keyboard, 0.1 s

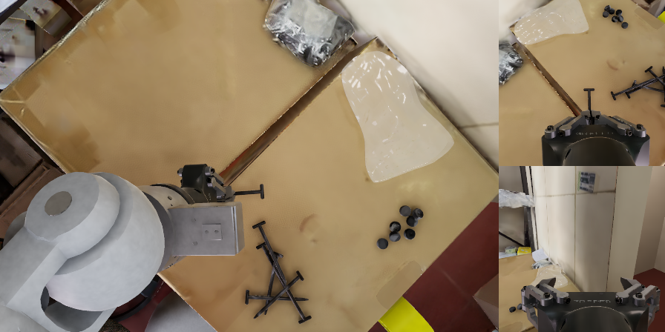R 482 524 -184, -25 25 93, 97 0 26, 102. L 57 636 -71, 43 90 3, 7 0 -100, 3. Camera 729, 12 99 -6, 99 -12 0

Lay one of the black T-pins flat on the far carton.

L> a9 f5 w8 q7 x3
